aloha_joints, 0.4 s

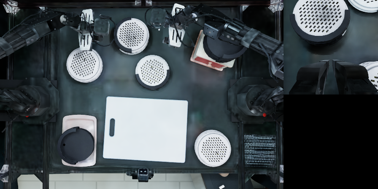R joints -41 14 12 16 46 -42, 274 -93 84, 4 37 -93, -99 13 1, 51. L joints 52 6 29 -30 42 75, 263 172 68, -1 -44 -90, -100 7 -2, 4. Camera 2 -5 867, 3 1 -100, 0 -100 -1
[0.906, 0.098, 0.507, -0.525, 0.736, 1.309, 0.07, -0.724, 0.237, 0.212, 0.283, 0.804, -0.735, 0.84]

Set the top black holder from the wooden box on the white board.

[0.959, -0.012, 0.589, -0.515, 0.808, 1.357, 0.81, -0.786, 0.061, 0.252, 0.216, 0.921, -0.614, 1.00]
